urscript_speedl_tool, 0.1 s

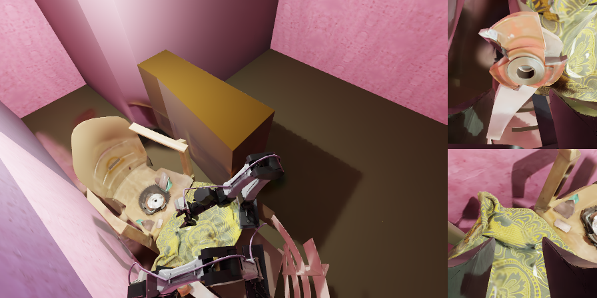R -202 1012 315, -87 33 -37, -39 1 92, 52. L -195 1063 74, -7 99 15, 14 -14 98, 63. Camera 1327, 0 82 58, 100 0 0

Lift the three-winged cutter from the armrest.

speedl(in_tool([-0.006, 0.000, 0.004, 0.02, 0.02, 0.03]), a=5) # right
rq_move(106) # right
speedl(in_tool([0.004, -0.002, -0.004, 0.00, 0.00, 0.00]), a=5) # left
rq_move(73) # left
